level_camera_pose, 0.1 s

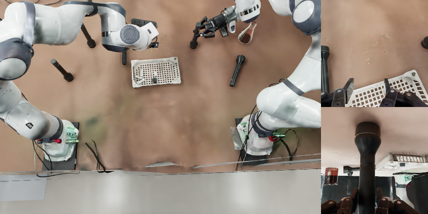R 200 989 776, -89 35 -29, 30 0 -95, 34. L -75 923 654, 13 86 49, 98 -2 -21, 55. Camera 1112, -1 95 31, 100 1 0
R550747444411535471530500405034 L481731413513586549598498479055

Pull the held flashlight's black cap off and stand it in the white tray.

R550746444410534472530500405000 L488724410513585551597500475054
